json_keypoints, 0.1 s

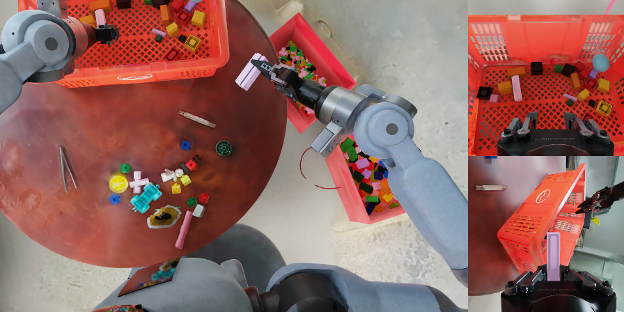R 447 -282 792, 76 50 -41, 24 37 90, 19. L 634 5 748, 47 -21 -86, -30 -95 7, 41. Camera 141 -142 1561, 17 -5 -98, -28 -96 0
{"right": {"points": [355.5, -342.0, 840.8, 442.5, -288.7, 774.8, 451.5, -274.5, 809.5]}, "left": {"points": [578.2, 30.2, 850.5, 625.2, -24.4, 749.8, 643.7, 33.5, 745.5]}}

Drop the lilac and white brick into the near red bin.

{"right": {"points": [325.2, -384.8, 818.4, 413.2, -336.2, 752.1, 419.8, -328.7, 769.4]}, "left": {"points": [614.3, 40.0, 801.6, 663.7, -4.9, 697.5, 675.2, 53.8, 694.9]}}
